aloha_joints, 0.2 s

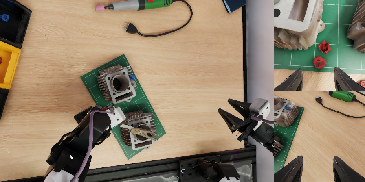R joints -11 54 50 -48 -36 -38, 255 -253 220, 60 48 -64, 63 -78 1, 41. L joints -34 82 31 -6 14 19, 236 91 44, 31 -50 -81, -85 -53 0, 40. Camera 306 207 714, 0 -33 -94, -2 -94 33
[-0.598, 1.426, 0.543, -0.100, 0.246, 0.325, 0.43, -0.188, 0.940, 0.869, -0.843, -0.623, -0.655, 0.44]

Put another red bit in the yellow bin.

[-0.607, 1.491, 0.528, -0.016, 0.240, 0.316, 0.43, -0.188, 0.940, 0.869, -0.843, -0.623, -0.655, 0.45]
